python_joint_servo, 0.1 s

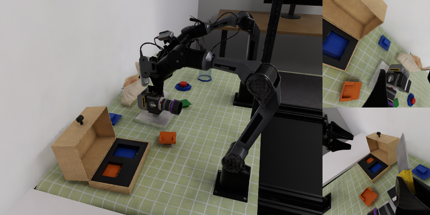R joints 11 96 -68 83 51 -83, 382 -48 263, 36 88 -33, 81 -46 -37, 12. L joints -13 75 -69 -8 43 -48, 353 204 283, 73 -20 -65, 38 -67 63, 59. Camera 0 1059 745, 27 -81 -52, -95 -32 0
right.servo_j([0.195, 1.682, -1.188, 1.449, 0.889, -1.446])
right.gripper.move(0.012)
left.servo_j([-0.230, 1.313, -1.203, -0.135, 0.755, -0.830])
left.gripper.move(0.059)

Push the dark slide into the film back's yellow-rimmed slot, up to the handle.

right.servo_j([0.161, 1.633, -1.169, 1.375, 0.920, -1.534])
right.gripper.move(0.000)
left.servo_j([-0.154, 1.207, -1.103, -0.083, 0.792, -0.827])
left.gripper.move(0.060)
